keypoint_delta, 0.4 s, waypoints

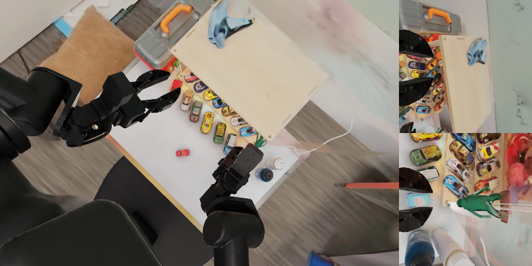R 122 1056 31, 35 84 42, 77 0 -64, 26. L -77 829 190, 69 55 47, 57 -2 -82, 36. Camera 1097, -1 100 9, 100 1 0

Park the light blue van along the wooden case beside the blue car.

R509507509508501493491501507 L500500500502500496497500504
